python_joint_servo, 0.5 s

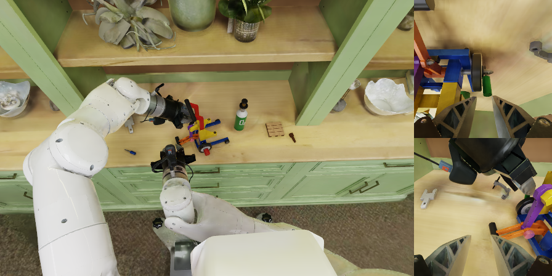R joints -68 -94 24 -95 49 27 -72, 468 162 73, 86 14 -50, 16 -99 0, 28. L joints -7 -68 61 -45 80 10 53, 608 90 79, 21 -67 -71, 96 29 1, 19. Camera 85 53 809, 50 -2 -87, -5 -100 0
right.servo_j([-1.194, -1.632, 0.418, -1.652, 0.863, 0.478, -1.256])
right.gripper.move(0.028)
left.servo_j([-0.123, -1.195, 1.060, -0.792, 1.396, 0.167, 0.924])
left.gripper.move(0.019)

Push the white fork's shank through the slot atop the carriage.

right.gripper.move(0.027)
left.servo_j([-0.190, -1.144, 1.079, -0.856, 1.415, 0.167, 0.936])
left.gripper.move(0.018)
